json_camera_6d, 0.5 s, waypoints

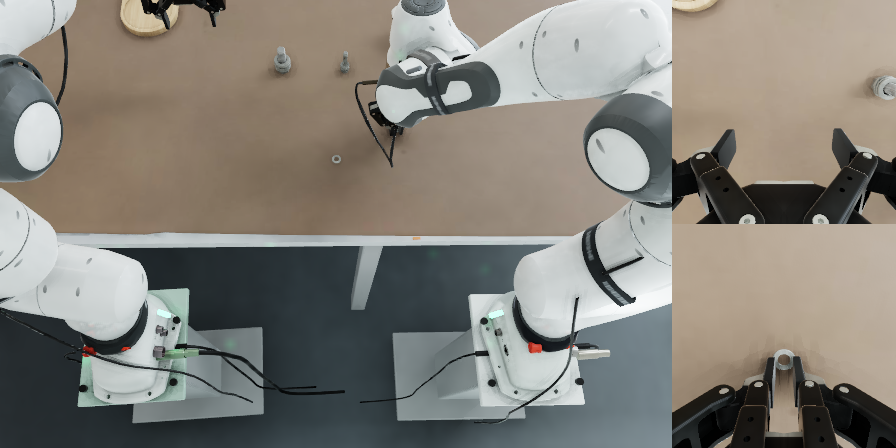R 130 -205 1133, -2 41 91, 99 -9 7, 17. L -285 -392 1037, -2 38 93, 100 -7 5, 87. Camera 985, 2 -37 -93
{"right": {"position": [0.130, -0.205, 1.133], "rotation": [-0.108, -0.908, 0.405, 0.994, -0.088, 0.066], "gripper": 0.017}, "left": {"position": [-0.285, -0.392, 1.037], "rotation": [-0.079, -0.924, 0.375, 0.997, -0.066, 0.046], "gripper": 0.087}}

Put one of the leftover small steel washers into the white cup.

{"right": {"position": [0.173, -0.410, 1.095], "rotation": [-0.082, -0.925, 0.371, 0.997, -0.072, 0.040], "gripper": 0.000}, "left": {"position": [-0.285, -0.392, 1.037], "rotation": [-0.079, -0.924, 0.374, 0.997, -0.066, 0.047], "gripper": 0.088}}
